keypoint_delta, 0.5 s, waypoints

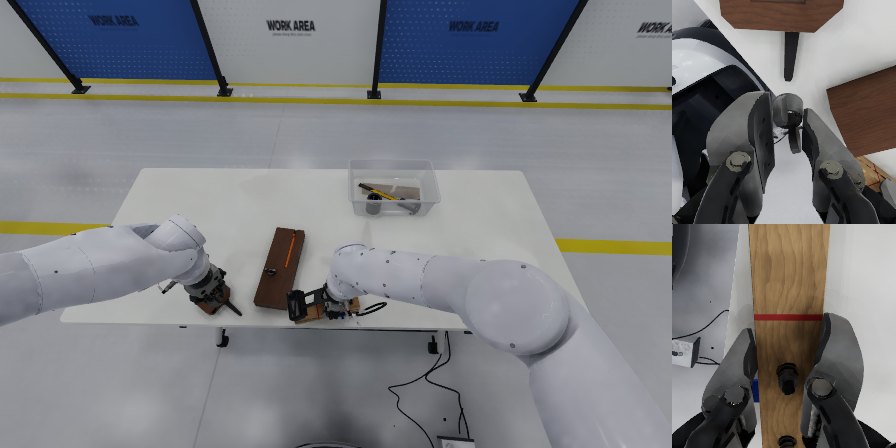R -38 778 246, -30 95 -6, -21 0 98, 38. L -306 701 257, -1 100 0, 53 0 85, 17. Camera 808, -1 83 56, 100 1 0

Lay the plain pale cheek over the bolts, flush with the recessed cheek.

R499501499503499486496499516 L500500500491500485509500514
